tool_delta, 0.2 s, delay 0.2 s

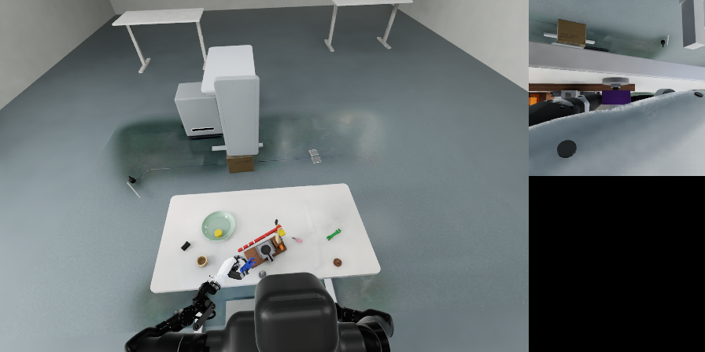R 5 1208 301, -44 50 75, -86 0 -50, 22, tips -26 117 185, -32 165 206, -38 125 157, -59 130 148, -79 136 140. L -108 1099 374, 93 34 15, -15 -4 99, 26, tips 10 115 197, 12 176 203, 23 127 151, 45 133 146, 66 138 140. Camera 1238, -2 76 65, 100 2 0

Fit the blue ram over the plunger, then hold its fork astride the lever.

R500500500500500500478t500500500l500500500 L489496519495483499474t500500500i500500500
